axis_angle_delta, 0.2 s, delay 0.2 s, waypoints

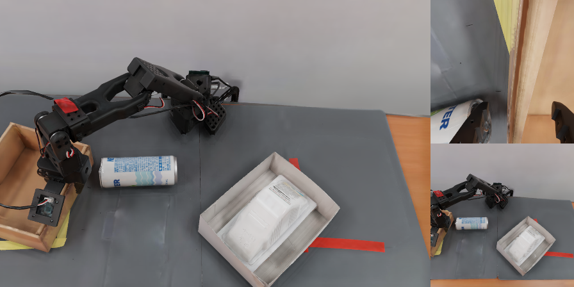R 164 -213 62, 3 -1 -100, -28 -96 0, 38. Camera 492 -42 686, -55 9 -83, 3 100 9

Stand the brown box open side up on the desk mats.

position: 0.1 -0.8 -1.0; rotation: -0.03 -0.03 -1.00 1.1; gripper: 0.0
